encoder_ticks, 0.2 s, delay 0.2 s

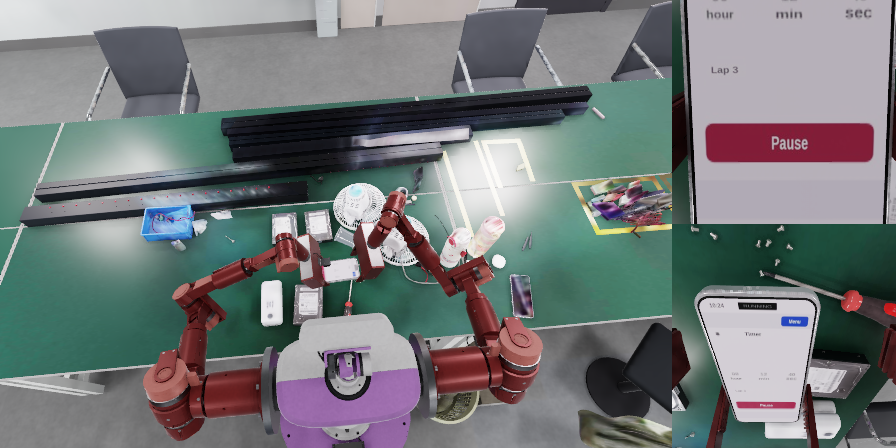R joints 152 -82 -123 -94 65 125 147, 390 -81 151, -3 27 -96, -100 -8 1, 92. L joints 31 80 -24 -102 -65 92 6, 400 35 99, 1 -35 -94, -100 -5 1, 81. Camera -98 21 1300, 50 -3 -87, -9 -100 -1
3777,1113,647,982,2784,3469,3725,92,2395,2963,1772,886,1305,3092,2116,81

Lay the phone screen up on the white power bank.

3671,1245,735,818,2842,3529,3742,92,2383,2914,1749,898,1196,3117,2379,40
